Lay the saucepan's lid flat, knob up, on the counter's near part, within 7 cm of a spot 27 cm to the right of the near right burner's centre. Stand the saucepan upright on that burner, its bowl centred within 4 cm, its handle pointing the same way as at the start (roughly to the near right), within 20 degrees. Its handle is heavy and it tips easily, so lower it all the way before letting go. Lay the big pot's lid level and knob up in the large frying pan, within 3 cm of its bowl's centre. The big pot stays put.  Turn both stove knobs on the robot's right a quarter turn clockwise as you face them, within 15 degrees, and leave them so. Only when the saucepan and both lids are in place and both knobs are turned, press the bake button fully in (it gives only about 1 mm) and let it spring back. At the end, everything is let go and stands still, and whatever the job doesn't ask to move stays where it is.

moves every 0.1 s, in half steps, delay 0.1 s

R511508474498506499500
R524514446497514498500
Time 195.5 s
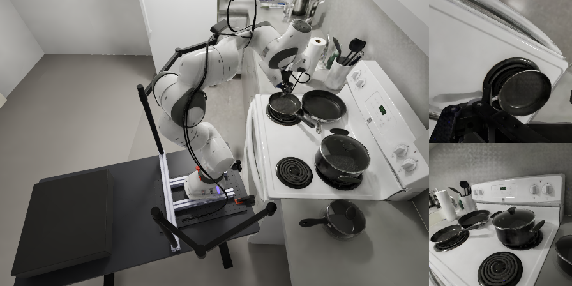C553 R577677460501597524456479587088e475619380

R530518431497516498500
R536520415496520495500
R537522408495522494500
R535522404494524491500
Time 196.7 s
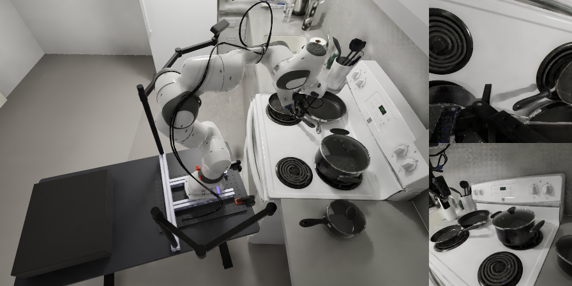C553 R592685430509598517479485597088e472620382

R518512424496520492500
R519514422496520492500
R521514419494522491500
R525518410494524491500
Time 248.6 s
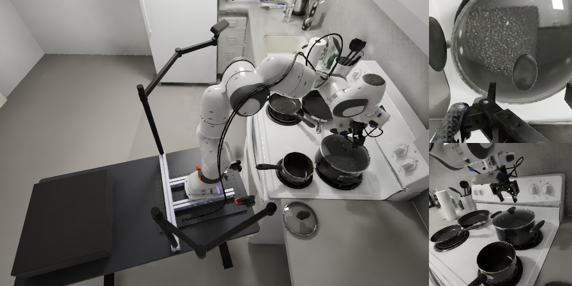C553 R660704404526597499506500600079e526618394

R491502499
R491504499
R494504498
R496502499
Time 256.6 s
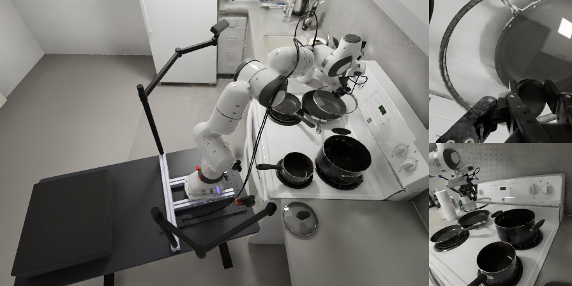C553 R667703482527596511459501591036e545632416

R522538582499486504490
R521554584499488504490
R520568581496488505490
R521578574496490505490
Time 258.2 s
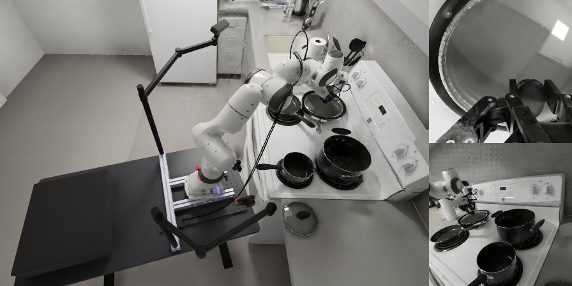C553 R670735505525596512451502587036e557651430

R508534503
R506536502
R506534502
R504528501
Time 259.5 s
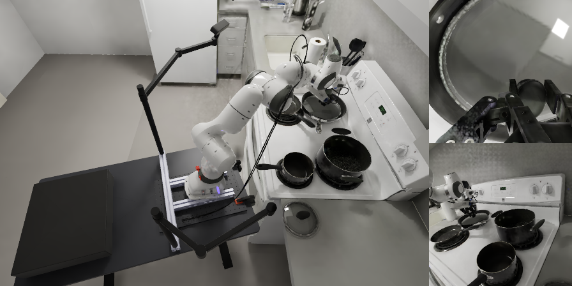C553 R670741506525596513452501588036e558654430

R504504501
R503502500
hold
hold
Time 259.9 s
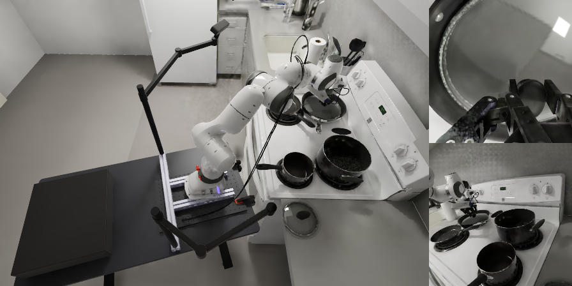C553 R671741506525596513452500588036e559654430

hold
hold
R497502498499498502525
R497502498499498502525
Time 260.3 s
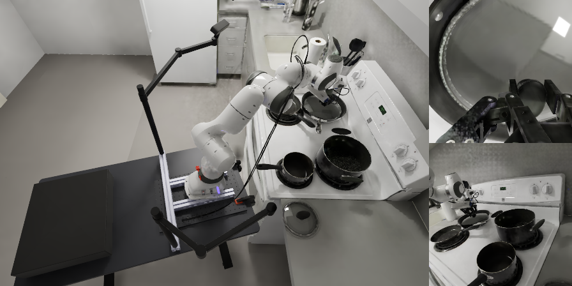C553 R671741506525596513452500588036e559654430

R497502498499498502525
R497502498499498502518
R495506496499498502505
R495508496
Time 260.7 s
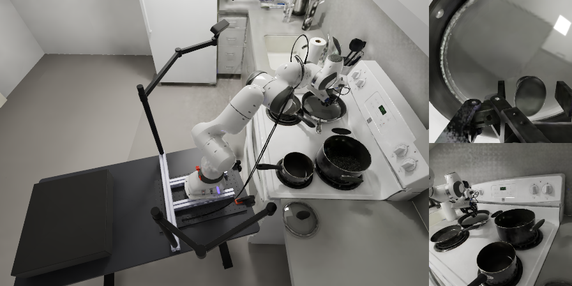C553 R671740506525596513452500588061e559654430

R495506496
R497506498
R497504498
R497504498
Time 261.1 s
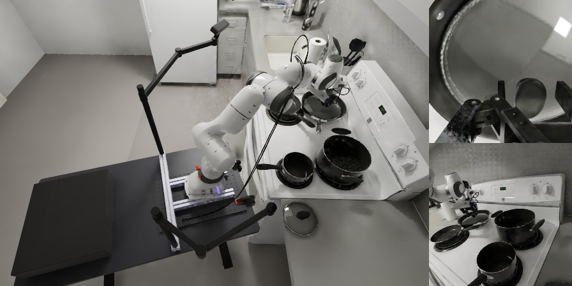C553 R671741506525596513451501587061e559654430

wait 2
R492460497501498498500
R487420493504498495500
R484376478506498492500
R476346461508498489500
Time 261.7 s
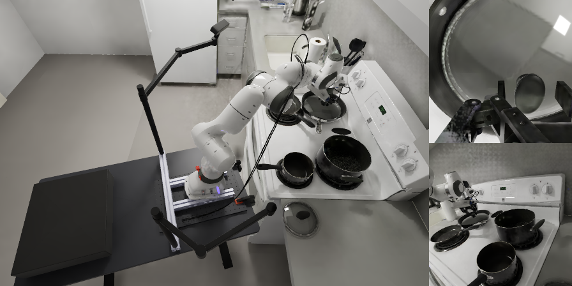C553 R672737506526596514450501587061e558652429

R475344428509500484500
R475354401511504481500
R479392392511506481500
R482426391510508483500
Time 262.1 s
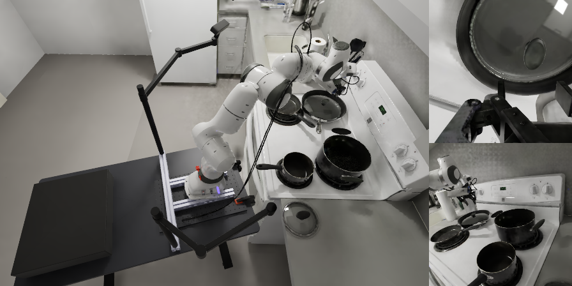C553 R672716500533593518450501587061e552641423

R486450396512510484500
R487470422509508487500
R492472423509510487500
R497470419511510485500
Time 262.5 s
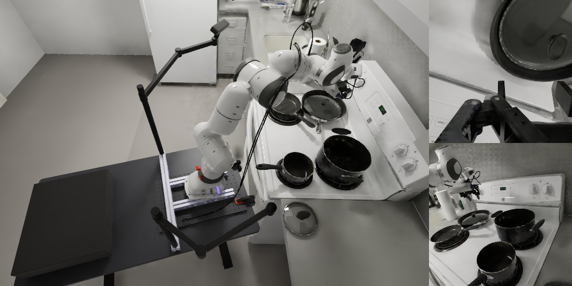C553 R673706484543588520454502589061e544630414

R501464410512512484500
R497466419511510485500
R495466415511510485500
R496466413511512485500
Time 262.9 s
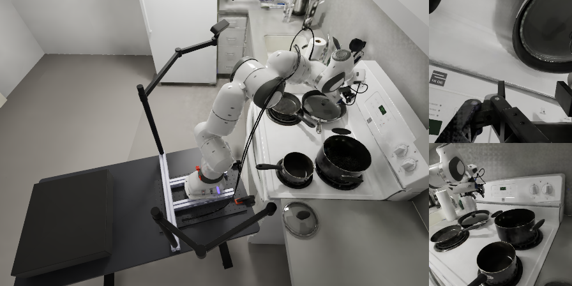C553 R675703473550584521458503591061e540627410

R499464406512514484500
R496470420511512485500
R495472418511512485500
R496472413511512485500
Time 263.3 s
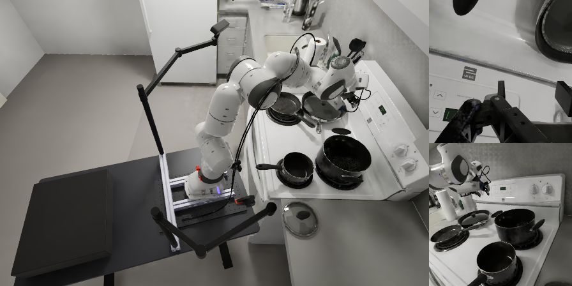C553 R677700461558579520463503593061e536624406

R498470403510514483500
R496472416511512485500
R496474413509512484500
R497476412509514484500
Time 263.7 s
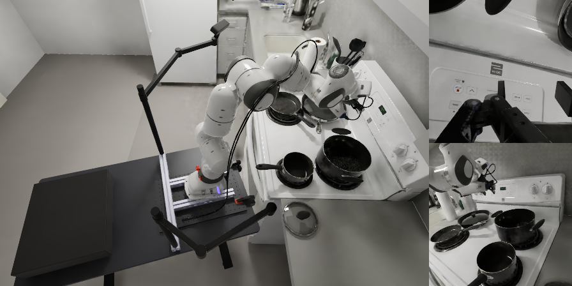C553 R679697450565574519468504595061e533622402

R500476401510516483500
R498478417508514486500
R499480413508514486500
R498480410509514484500
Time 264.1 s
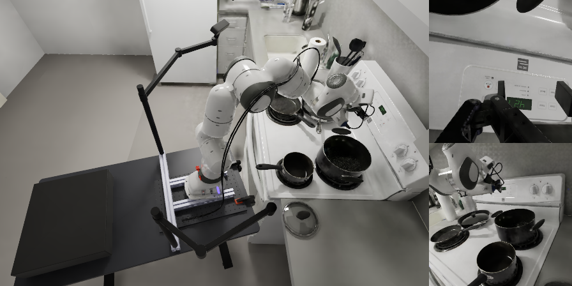C553 R681696438571569517474504596061e532621400

R501480400508516481500
R498482414506514485500
R495482415506516485500
R496482413507516483500
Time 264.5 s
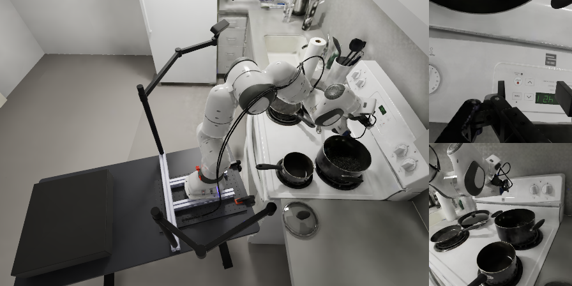C553 R683696425577563513480504598061e532621398

R500480401508518481500
R498482414508516486500
R503486414508516486500
R509488415507516483500
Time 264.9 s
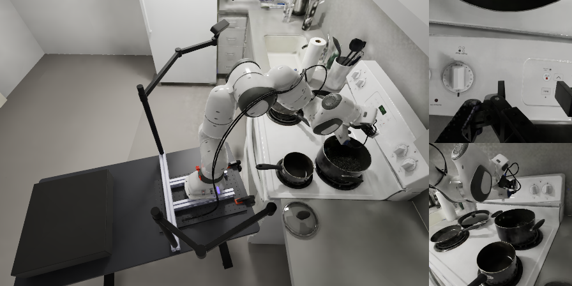C553 R684695412582557509487503599061e532621395

R515490410507516480500
R517496426507514483500
R537506435509514484500
R554514443510512483500
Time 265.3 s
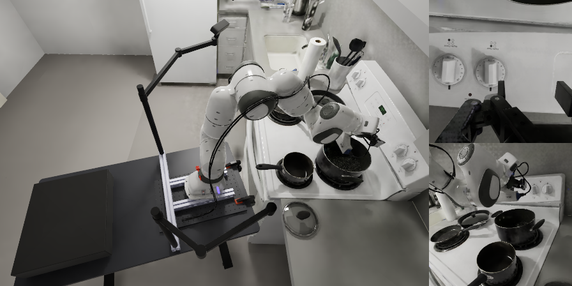C553 R685694400586550504493504600061e535621393

R567516447508512481500
R570512454508512481500
R572512465509510484500
R566506474508508486500
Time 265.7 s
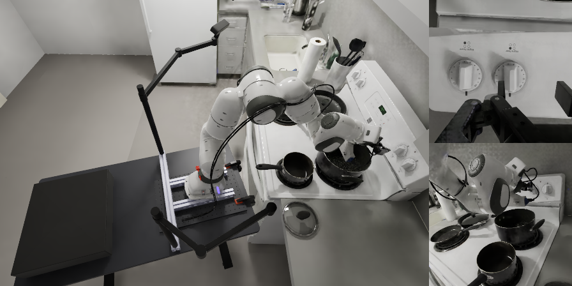C553 R691698393589545501497503600061e542625391

R561502477507508487500
R552498479507508490500
R546496481507508490500
R541494480507508490500
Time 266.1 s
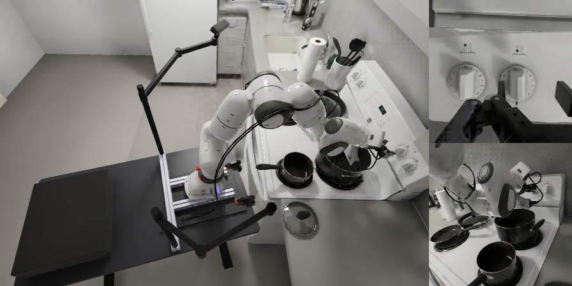C553 R697701392591542500498503600061e549629391

R536492481507508490500
R534494480507508490500
R534494480507508490500
R530494482506508492500
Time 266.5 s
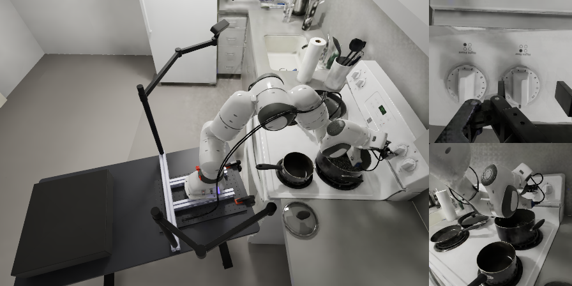C553 R700702391591541500499503600061e552632391

R524492483507506493500
R521490485507506493500
R516488484507506493500
R514486488507506493500
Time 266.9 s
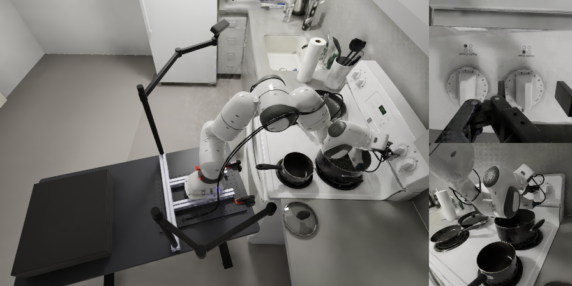C553 R702703390592540500499503600061e553633391

R514488488506506495500
R513490489504506495500
R509494491502504497500
R505498496
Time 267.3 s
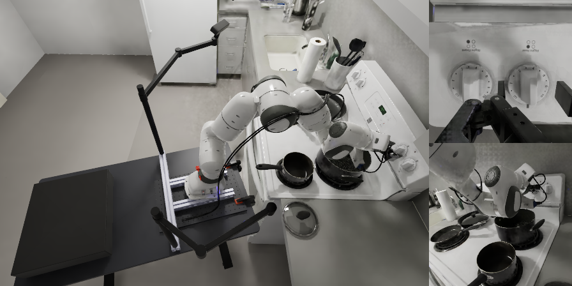C553 R703701389592538499501501600061e554634391

hold
R499500504
R499500504
hold
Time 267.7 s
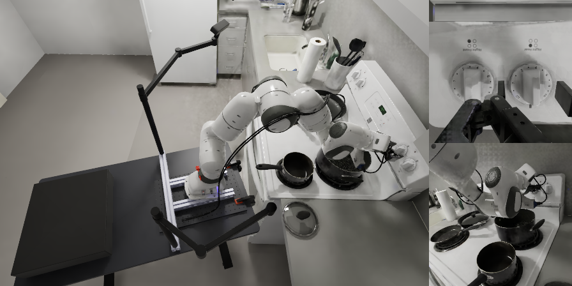C553 R704701389593538498502500600061e555634391

hold
hold
hold
hold
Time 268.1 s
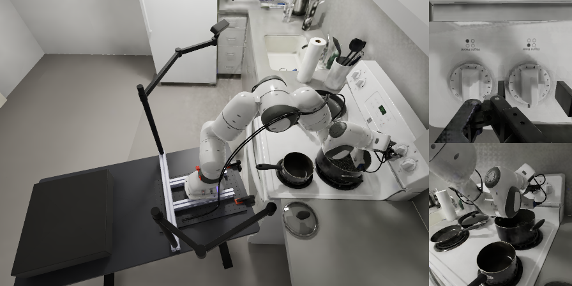C553 R704701389593537498502500600061e555634391

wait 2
R495502504
R493502507
R493502507500500500460
R493502507500500500460
R492502504499500502460
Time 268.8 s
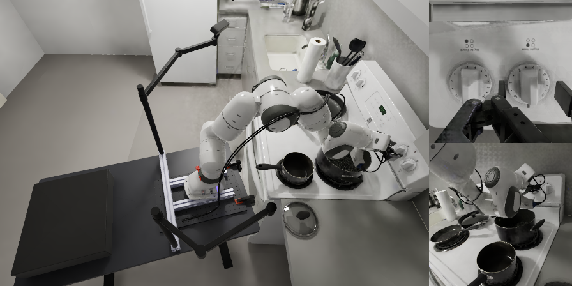C553 R704701389593537498502499600051e555634392

R492504501497500500460
R492504501497498500473
R493502500497498500480
R493504500497498500483
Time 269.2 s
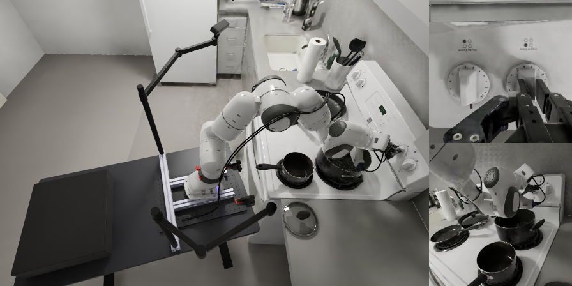C553 R704701390593537498502499600017e555634392

R493504500497498500483
R493504500499500502483
R493504500
R493504500
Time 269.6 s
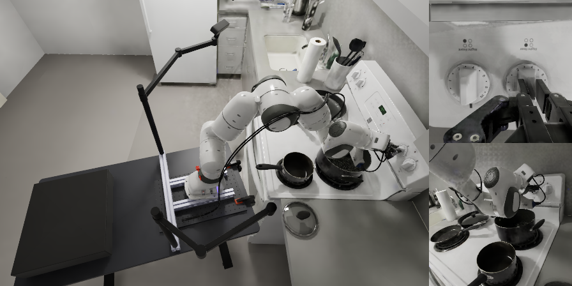C553 R704701390593537498502500600017e555634392

R493504500
R493504500
R493504500510504500490
R493504500522508501490
R493504500540516499490
R493504500556522501490
R493504500567526499490
R493504500573528501490
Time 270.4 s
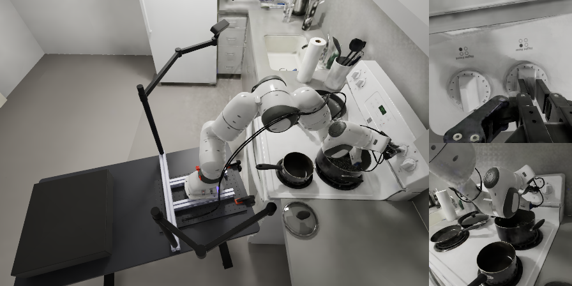C553 R704701390593537498508484598017e555634391

R493504500576530501490
R493504500577530499490
R494504498579532500490
R494504498579532500490
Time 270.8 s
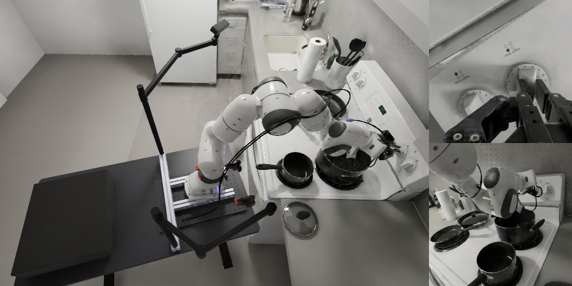C553 R704701390593537498521451585017e555634388

R494504498579532500490
R494504498579530500490
R494504498579530500490
R494504498579530500490
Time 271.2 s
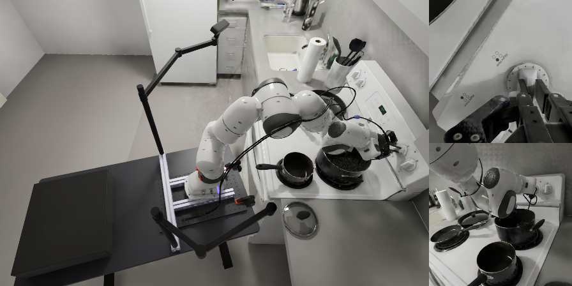C553 R704701390593537498531424557016e555634386

R494504498576530501490
R494504498576530501490
R496504499566526501490
R496506499556524501490
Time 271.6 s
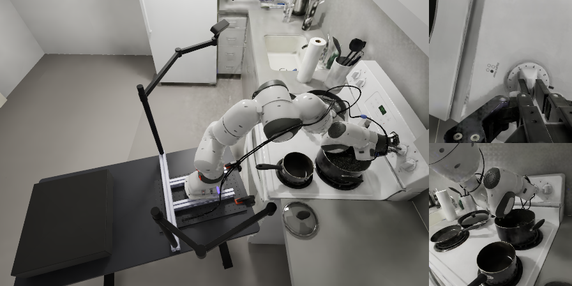C553 R704701390593537499536410524016e555635383

R496506499539516501490
R496506499526510501490
R496506499519506501490
R496506499514506501490
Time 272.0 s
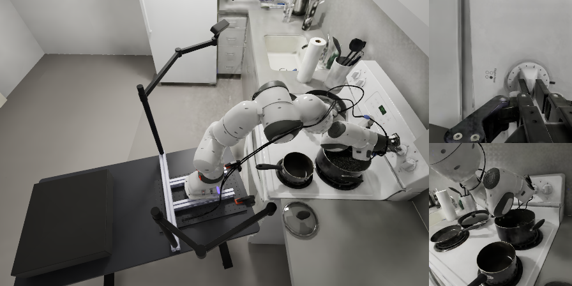C553 R704701390593537498537407508016e555635382

R496506499513506502490
R496506499512504501490
R496506499512504501490
R496506499512504501490
R496506499512504501490
R496506499512504501490
R496506499512504501490
R496506499512504501490
R496506499512504501490
R496506499512504501540
R496506499512504501540
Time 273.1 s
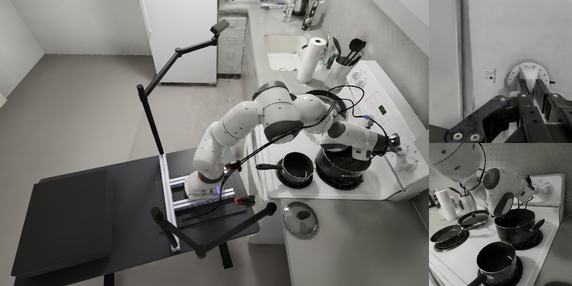C553 R704701390593537498537407507016e555635382

R496506499512504501540
R498498499512504501532
R505490496510504500519
R508488496506502499506
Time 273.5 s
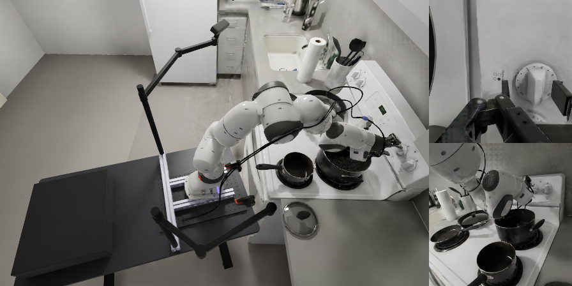C553 R702703390593538498538407504053e555635382

R507488497
R507490500
R507492500
R506494502
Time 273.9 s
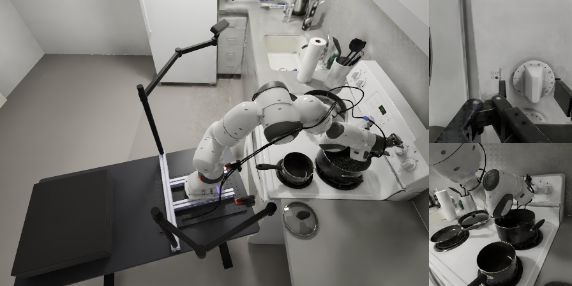C553 R703702389593537498537407501059e555635381

R503498502
hold
hold
R486500502485494504500
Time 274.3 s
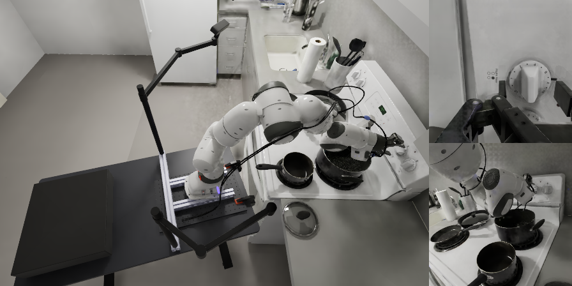C553 R703701389593537498537407501059e555635381

R473494500471488506500
R462492498457484508500
R452490495449480510500
R448492490446480510500
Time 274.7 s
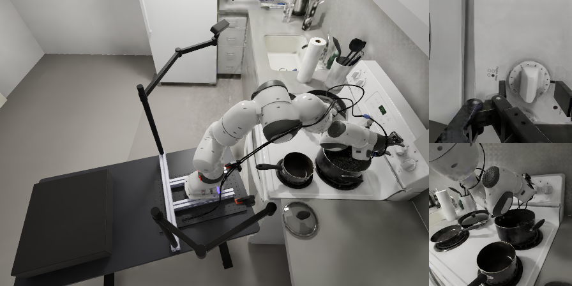C553 R702701390592538498538409513059e553634382

R449494485444478509500
R456498478443478508500
R463502473442476505500
R472506467442474505500
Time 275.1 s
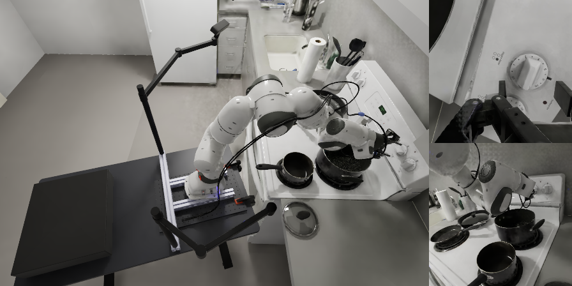C553 R698699388591541497539416538059e549630385

R477508466442474505500
R481508464444474506500
R482506463443474504500
R483504466443474504500
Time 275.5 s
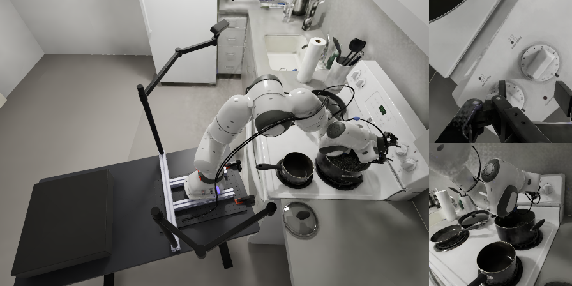C553 R697699383591541497534430563059e548629384

R482504463443474504500
R483506466443474504500
R483506466445474505500
R489506467443474504500
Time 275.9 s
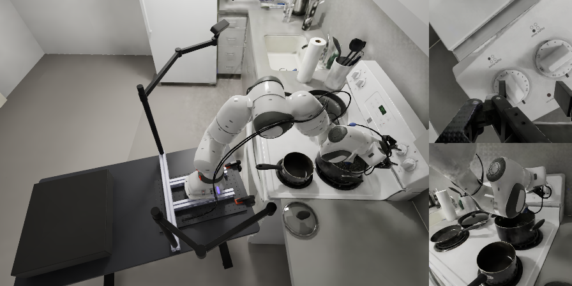C553 R697699378591541497526449582059e548629382

R492506470443474504500
R506508475443476501500
R516508482446476500500
R519508491458480500500
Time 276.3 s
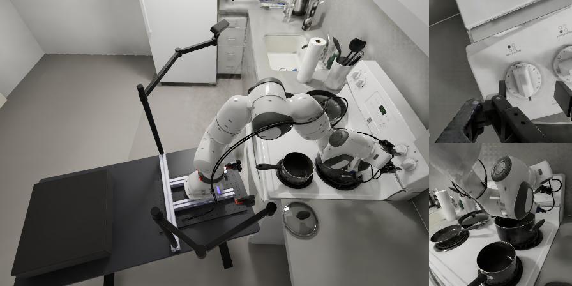C553 R696700372591541496517472594059e548629381

R526510501467484498500
R529514504471486496500
R534518505474486496500
R534518505474486496500
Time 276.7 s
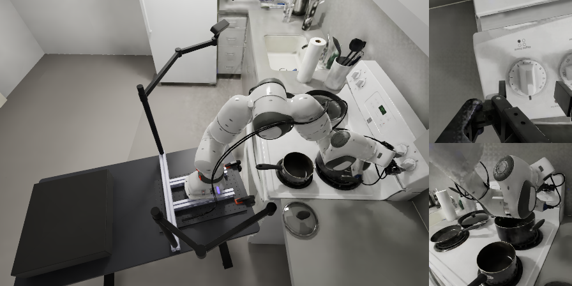C553 R698699371591541495512486598059e549630381

R529514504479488495500
R529512501479490495500
R529512504477490494500
R525510506480490493500
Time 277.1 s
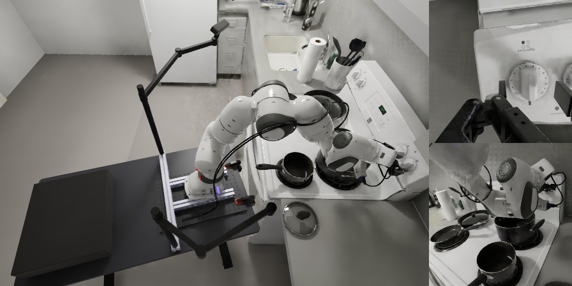C553 R701701371591541495509492599059e551632381

R520510507485492494460
R515508506489492495460
R512508504489494495460
R510506503491494496460
